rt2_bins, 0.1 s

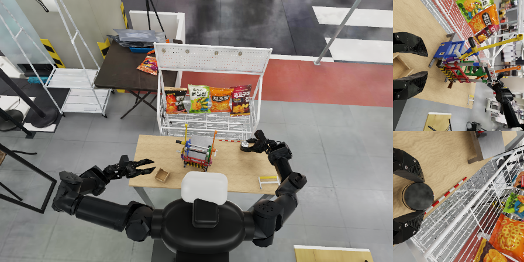R 601 -315 46, 44 55 -71, 78 -63 0, 55. L 369 273 192, 38 -82 -43, -91 -42 0, 34. Camera -125 42 1408, 52 -1 -85, 2 -100 3

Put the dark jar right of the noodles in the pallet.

0 128 128 128 128 128 127 216 128 128 128 128 128 128 163
